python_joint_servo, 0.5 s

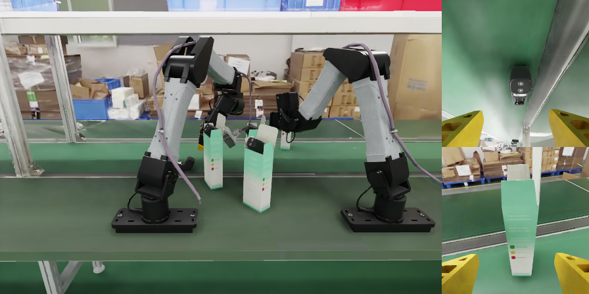R joints 29 113 53 43 40 11, 482 -134 132, 95 -20 -22, -21 -98 -2, 70. L joints -28 119 93 -78 -26 58, 338 188 91, 3 50 -87, -100 -2 -4, 58. Camera -581 126 420, 94 0 -35, 0 -100 0
right.servo_j([0.504, 1.974, 0.928, 0.754, 0.696, 0.199])
right.gripper.move(0.070)
left.servo_j([-0.482, 2.073, 1.618, -1.354, -0.460, 1.004])
left.gripper.move(0.058)

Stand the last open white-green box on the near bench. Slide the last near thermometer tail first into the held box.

right.servo_j([0.483, 2.018, 0.961, 0.764, 0.687, 0.181])
left.servo_j([-0.468, 2.082, 1.565, -1.335, -0.467, 1.038])
